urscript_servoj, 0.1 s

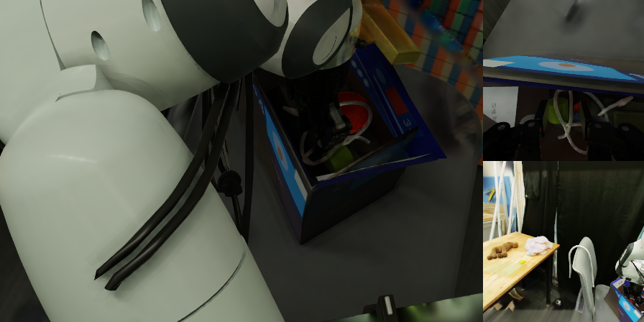R joints 24 49 -34 -119 42 140 -149, 471 -126 -205, -23 2 -97, 93 30 -22, 38. Camera 0 23 810, 40 -5 -91, -14 -99 -1
servoj([0.4128, 0.8543, -0.5959, -2.0803, 0.7318, 2.4469, -2.5946])
rq_move(146)

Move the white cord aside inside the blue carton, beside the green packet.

servoj([0.3890, 0.9188, -0.5641, -2.0394, 0.7271, 2.4618, -2.5653])
rq_move(147)
